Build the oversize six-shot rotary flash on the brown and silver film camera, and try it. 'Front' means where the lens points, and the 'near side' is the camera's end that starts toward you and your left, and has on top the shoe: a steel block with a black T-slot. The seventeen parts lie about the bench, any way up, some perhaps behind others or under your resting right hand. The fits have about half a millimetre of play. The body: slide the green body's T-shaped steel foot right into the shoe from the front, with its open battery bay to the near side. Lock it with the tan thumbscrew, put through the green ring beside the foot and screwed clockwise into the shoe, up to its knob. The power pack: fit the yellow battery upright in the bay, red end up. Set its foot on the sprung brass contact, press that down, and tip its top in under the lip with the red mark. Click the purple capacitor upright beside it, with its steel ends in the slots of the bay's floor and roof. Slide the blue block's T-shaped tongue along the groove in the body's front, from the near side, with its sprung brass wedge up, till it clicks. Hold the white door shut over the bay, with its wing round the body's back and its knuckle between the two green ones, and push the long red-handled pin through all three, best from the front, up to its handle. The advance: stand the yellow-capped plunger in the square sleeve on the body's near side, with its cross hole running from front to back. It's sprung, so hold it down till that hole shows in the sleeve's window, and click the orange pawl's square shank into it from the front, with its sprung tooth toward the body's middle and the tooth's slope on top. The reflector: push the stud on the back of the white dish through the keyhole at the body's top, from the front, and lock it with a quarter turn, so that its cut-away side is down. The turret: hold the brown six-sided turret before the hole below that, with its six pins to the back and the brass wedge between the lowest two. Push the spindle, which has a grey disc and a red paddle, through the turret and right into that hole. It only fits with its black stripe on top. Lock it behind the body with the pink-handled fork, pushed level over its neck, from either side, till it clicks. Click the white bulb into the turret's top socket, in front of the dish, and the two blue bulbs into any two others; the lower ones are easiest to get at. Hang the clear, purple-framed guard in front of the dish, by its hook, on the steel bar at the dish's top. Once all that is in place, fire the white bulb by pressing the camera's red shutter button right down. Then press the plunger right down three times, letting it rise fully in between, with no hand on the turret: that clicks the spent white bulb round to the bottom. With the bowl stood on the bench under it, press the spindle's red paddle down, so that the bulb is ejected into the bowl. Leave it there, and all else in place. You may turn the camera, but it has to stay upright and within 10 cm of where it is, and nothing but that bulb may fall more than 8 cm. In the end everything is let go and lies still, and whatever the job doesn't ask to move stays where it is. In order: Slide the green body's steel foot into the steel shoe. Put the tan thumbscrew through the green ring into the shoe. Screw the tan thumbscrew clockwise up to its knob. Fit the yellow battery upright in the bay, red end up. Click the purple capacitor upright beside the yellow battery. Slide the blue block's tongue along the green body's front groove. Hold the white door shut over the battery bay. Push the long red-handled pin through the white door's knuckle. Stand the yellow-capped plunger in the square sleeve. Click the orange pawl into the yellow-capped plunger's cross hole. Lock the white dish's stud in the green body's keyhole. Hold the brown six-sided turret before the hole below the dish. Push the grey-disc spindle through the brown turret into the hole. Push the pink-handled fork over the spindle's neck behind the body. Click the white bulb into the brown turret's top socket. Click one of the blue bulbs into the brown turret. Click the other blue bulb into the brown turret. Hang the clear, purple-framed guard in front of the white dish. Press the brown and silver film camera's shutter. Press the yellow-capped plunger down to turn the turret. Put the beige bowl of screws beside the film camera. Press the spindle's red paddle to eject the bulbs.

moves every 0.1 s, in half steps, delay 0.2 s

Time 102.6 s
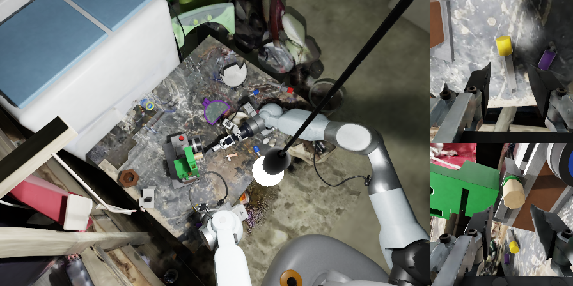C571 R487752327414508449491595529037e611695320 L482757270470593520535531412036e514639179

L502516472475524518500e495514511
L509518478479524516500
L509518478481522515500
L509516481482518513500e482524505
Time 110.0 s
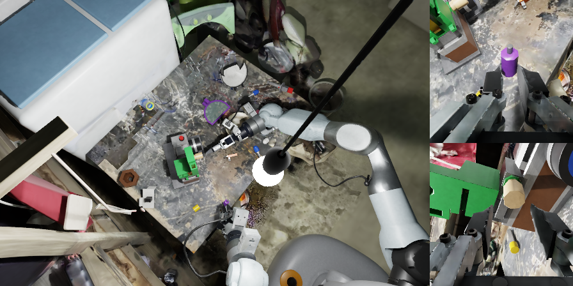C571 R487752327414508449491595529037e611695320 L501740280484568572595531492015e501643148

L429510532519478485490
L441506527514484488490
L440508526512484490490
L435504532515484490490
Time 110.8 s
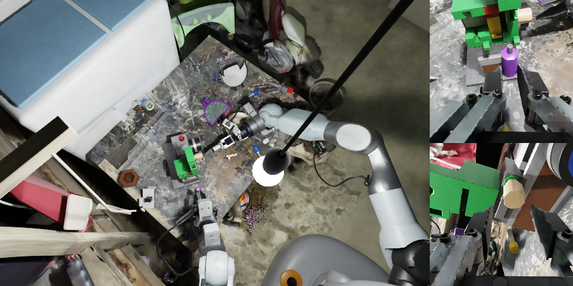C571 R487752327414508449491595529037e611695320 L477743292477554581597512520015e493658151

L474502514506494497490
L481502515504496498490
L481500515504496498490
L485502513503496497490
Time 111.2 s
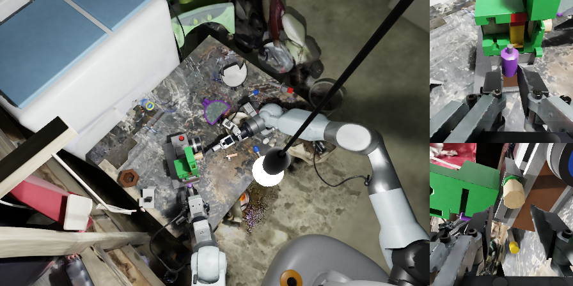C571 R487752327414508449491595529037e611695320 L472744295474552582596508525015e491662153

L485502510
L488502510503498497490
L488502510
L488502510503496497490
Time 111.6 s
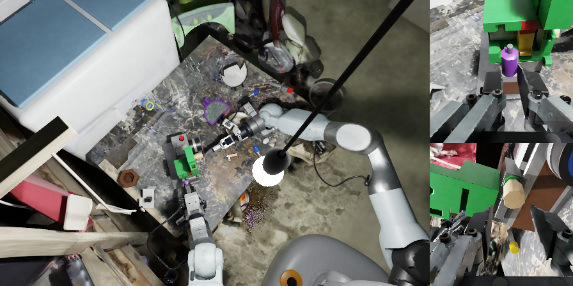C571 R487752327414508449491595529037e611695320 L469744297474551582596506527015e491664155

L490500507
L494500503
hold
hold
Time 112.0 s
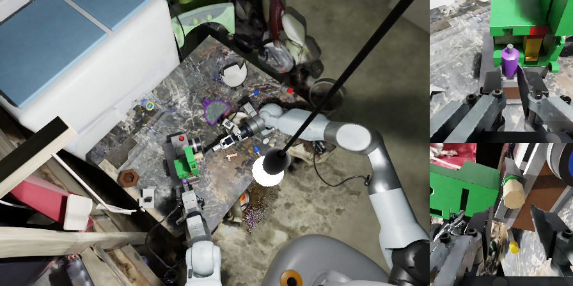C571 R487752327414508449491595529037e611695320 L468744299473550582596505528015e490665156

hold
L496500507
L495502511
L495502514
L496502507
hold
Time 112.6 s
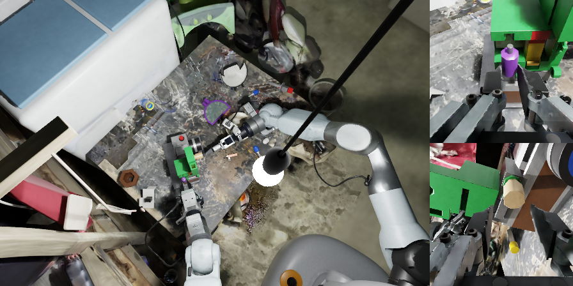C571 R487752327414508449491595529037e611695320 L467744301473550582596505529015e490665157

hold
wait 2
L499502504
L497502509
L498500511
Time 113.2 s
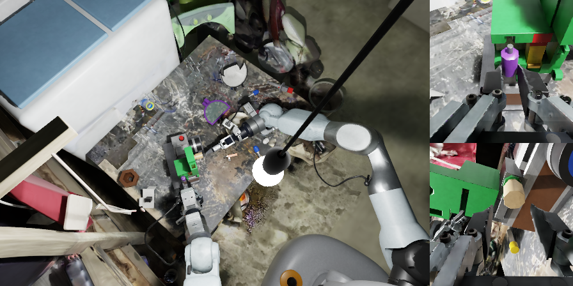C571 R487752327414508449491595529037e611695320 L466744301473550582596505529015e491666158

L496498513
L497500509
hold
hold
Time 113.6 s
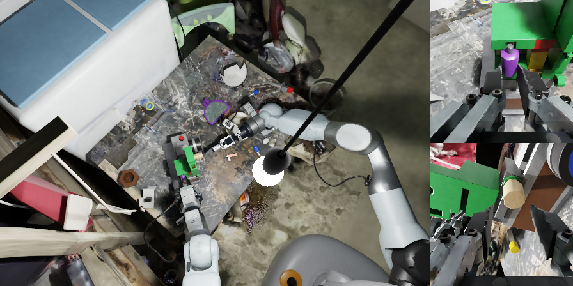C571 R487752327414508449491595529037e611695320 L466744303473550582596505529015e491666159

hold
L500500506
L498500511
L498500511
L495500511
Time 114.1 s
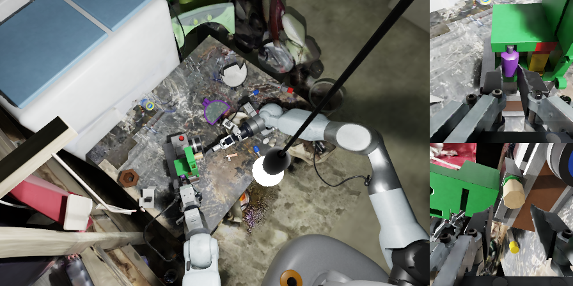C571 R487752327414508449491595529037e611695320 L466744304473550582596505529015e491666161

L495500514
L496500513501500499490
L497500506
L499500504
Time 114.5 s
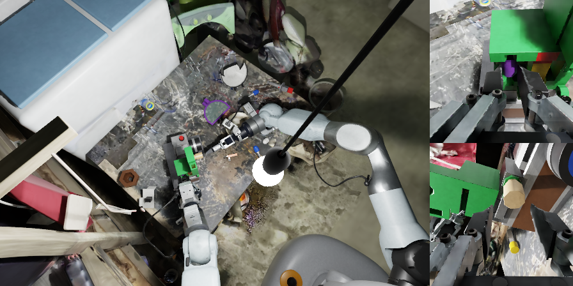C571 R487752327414508449491595529037e611695320 L465744306473550582596504529015e491667162

hold
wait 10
L499500504500500500515
L499500504500500500515
L499500501500500500512
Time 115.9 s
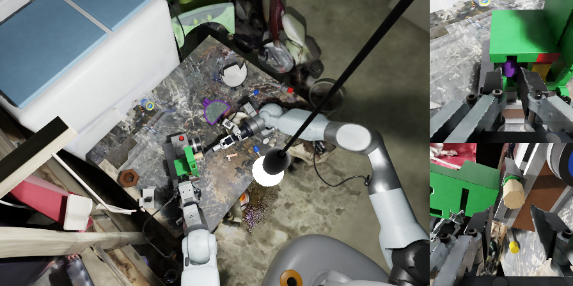C571 R487752327414508449491595529037e611695320 L465744306474550583596504528016e491667162

L497500500500500500506
hold
hold
hold
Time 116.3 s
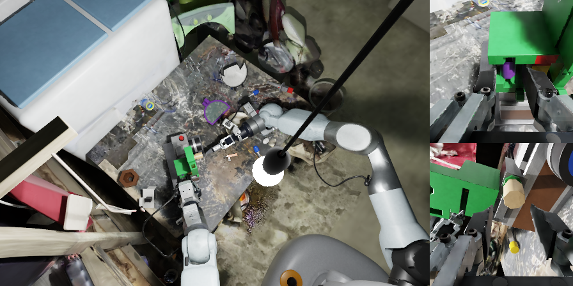C571 R487752327414508449491595529037e613694320 L465744307474550583596503528025e491667162

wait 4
R528494505508504500512 L500494489
R558490511516508498512 L505488477
R573482513517510497510 L509482470
R571486506517510497500 L510482471
R569484505518508498500 L509482470
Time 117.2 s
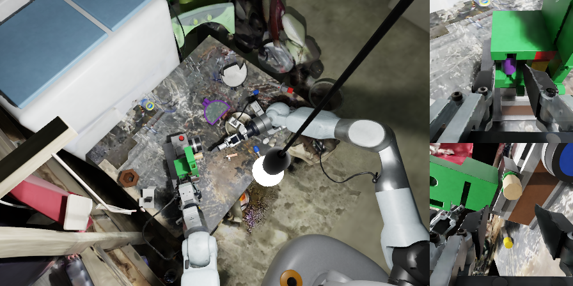C571 R498751330412515456496591540048e626688321 L466742303474550583596503528027e491665158

R571488509517510497500 L509484470
R568486512520510497500 L506490481
R570488511520510497500 L504498493
R568488512518510498500
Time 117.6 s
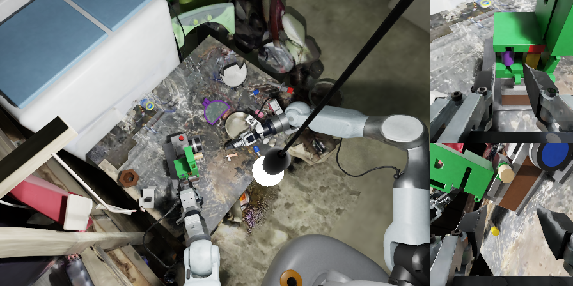C571 R510750333410524464502585552049e644685319 L468739299474550583596503528027e491663154

R567490513518512498500 L497500497
R566490515520512499500
R563488512520510499500e593542459
R563494515518510498500
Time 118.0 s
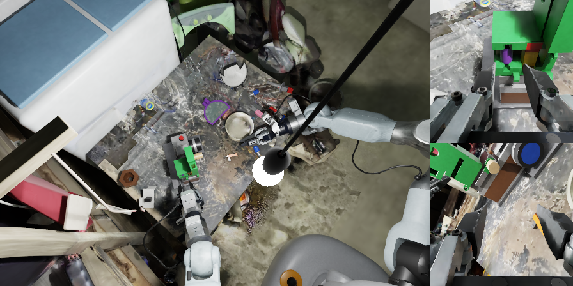C571 R525749338408531476509576564049e664688313 L468739298474550583596503528027e491663154

R563494518521510498500
R559494519518510498500
R556490519518512501500
R560494524523512499500
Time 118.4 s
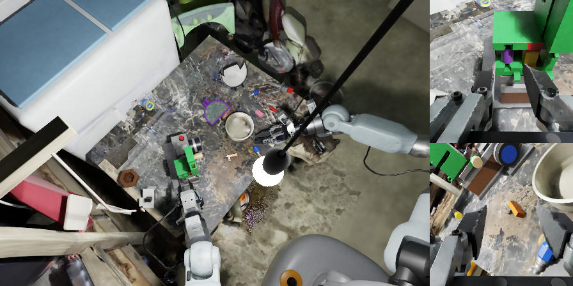C571 R538750342408537488517566574049e681700303 L468739298474550583596503528027e491663154

R556498519518510498500
R553500522518512498500
R559508525523512496500e541512451
R553508522520510497500e535498459
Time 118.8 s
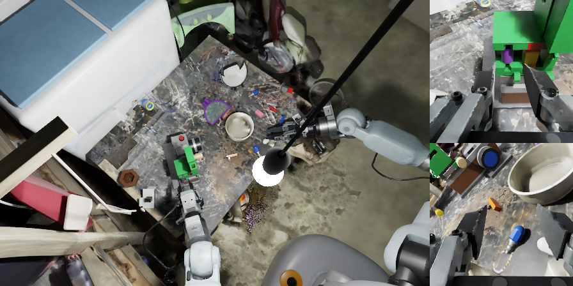C571 R550750348408540502525553581049e691710293 L468739298474550583596503528027e491663154

R553510525520510497500
R559514531523512496500
R553514525518512495500
R550514525520512497500
